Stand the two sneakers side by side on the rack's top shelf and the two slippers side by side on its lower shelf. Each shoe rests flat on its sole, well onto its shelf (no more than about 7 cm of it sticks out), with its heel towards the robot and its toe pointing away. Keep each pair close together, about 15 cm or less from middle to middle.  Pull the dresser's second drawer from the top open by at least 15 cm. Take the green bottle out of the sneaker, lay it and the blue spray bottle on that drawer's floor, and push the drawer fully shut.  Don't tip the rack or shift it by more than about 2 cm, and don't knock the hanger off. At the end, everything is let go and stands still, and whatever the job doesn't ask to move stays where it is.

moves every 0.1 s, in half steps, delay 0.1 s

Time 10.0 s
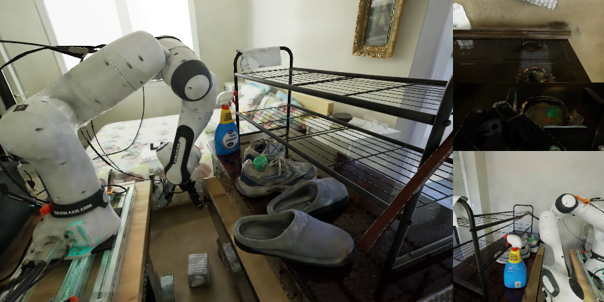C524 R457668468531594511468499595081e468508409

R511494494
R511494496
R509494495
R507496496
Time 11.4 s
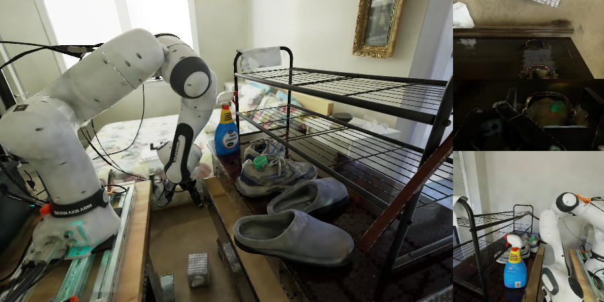C524 R459665467531594510469501595081e467504408

R524318515500496506500
R557354513501496497500
R585402515505496490500
R585468515506498487500
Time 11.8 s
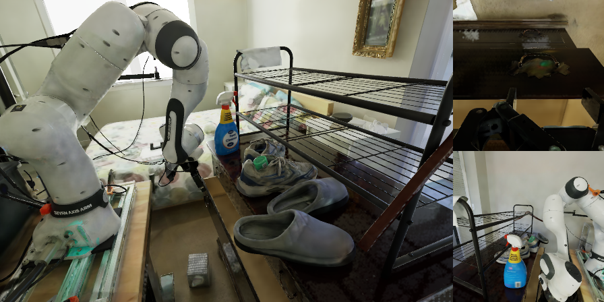C524 R464644471531595509469501595081e462488404

R572518521507498489500
R540568527508496493500
R520598536509496495500
R498610534510498499500
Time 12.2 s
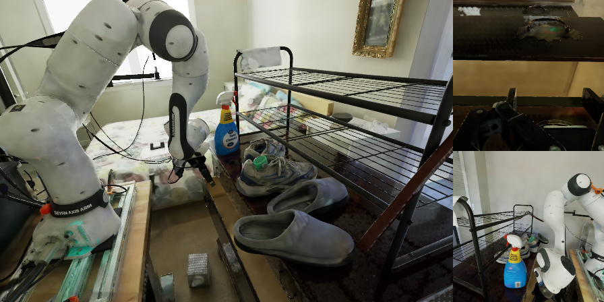C524 R474641472538592511468502595081e461486403

R487608531509500501500
R481582521504502507500
R482554508501502510500
R481532500500500513500
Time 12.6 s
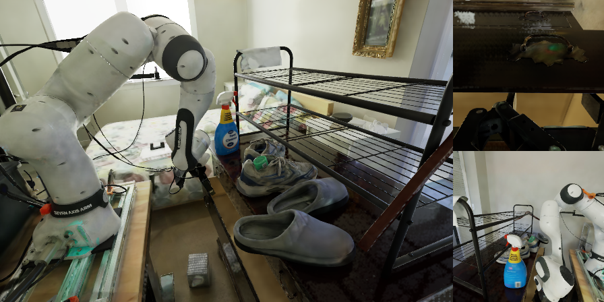C524 R473653473536592512468501595081e466496405

R469524489497500518500
R443522478492500528500
R417522470489500539500
R385522461486500549500
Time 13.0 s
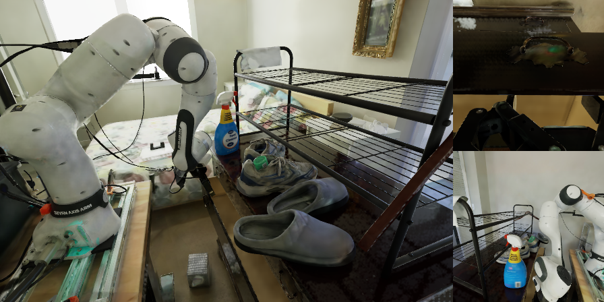C524 R471654472532594510468501595081e466497405

R360520456485500557500
R342518454484500562500
R334516452485502564500
R337514456486502561500
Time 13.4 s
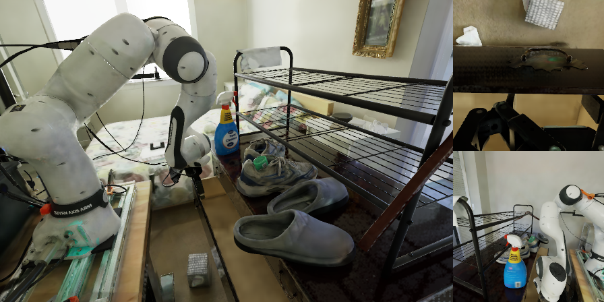C524 R457655467509600500468503595081e467497404

R342512460488502561500
R364510468491502551500
R385508476493502544500
R420506486497500530500
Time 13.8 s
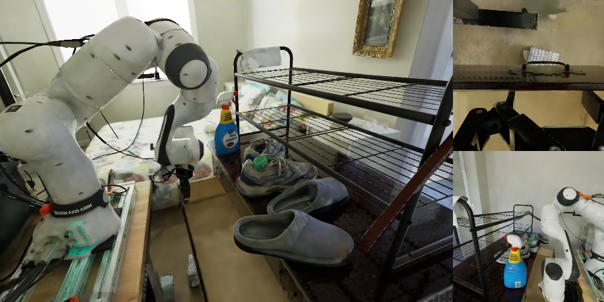C524 R439656461485599492468502595081e470500401

R448506496500500519500e517530482
R470506503502500512500e512522490
R482504508502500508500
R484504509502502506500
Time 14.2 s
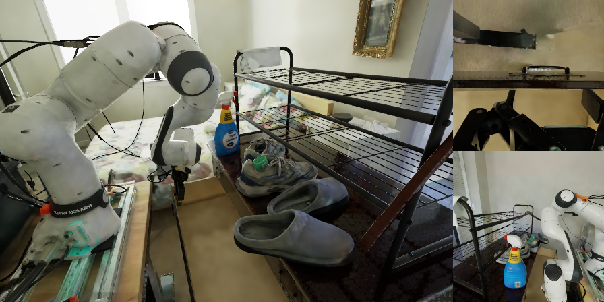C524 R432656459477597490467502595081e471502398

R486504509502502506500
R486504509502502506500
R487504511502502506500
R487504511
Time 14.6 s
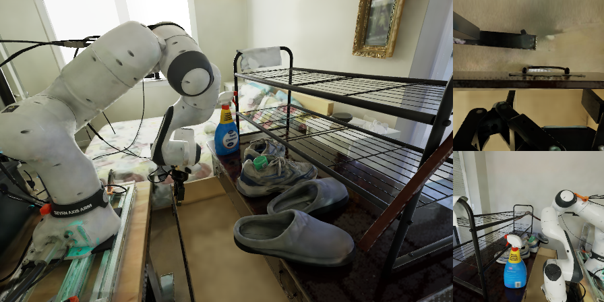C524 R432656459476597490467501595081e472502398

R490502507
R494502506
R495502506
hold
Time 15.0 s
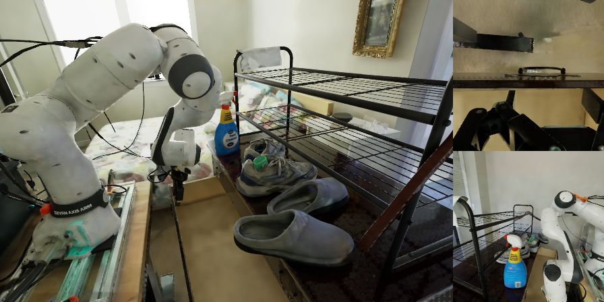C524 R431656460474596491468500595081e472504398

hold
hold
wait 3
R525452498
R546406498
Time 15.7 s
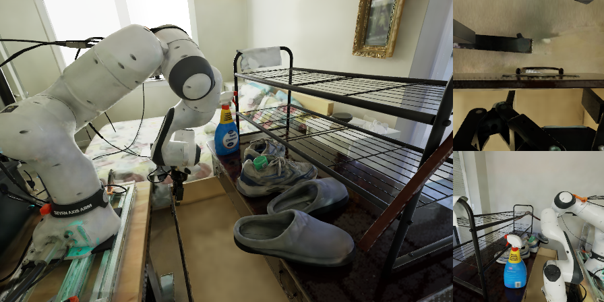C524 R430656460474596492468500595081e472503397

R575374472493500492495
R603358436488498481495e441340428
R619358399482498470491e414318435
R621362379478496465495
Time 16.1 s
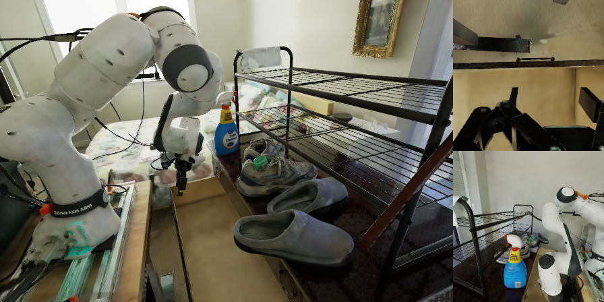C524 R437642461472596491471500596075e471495388

R619362374476496464491
R619364372476496464495
R621364373476498464491
R621366371476498464495e318346489
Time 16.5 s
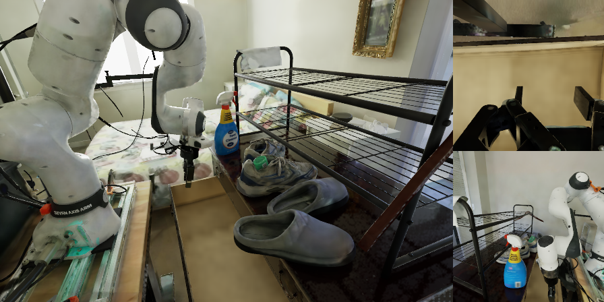C524 R452624447482597483472511595065e459474379

R621366371473498467494e303360508
R621364373471498467500
R622362375467498470500
R622360377466498473500
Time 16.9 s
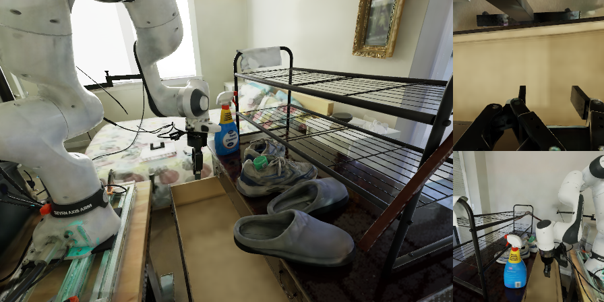C524 R466608433490596474475522594059e440458376

R620360378466498477500
R622358381464500480500
R620362395473498481500
R615368407482498485500
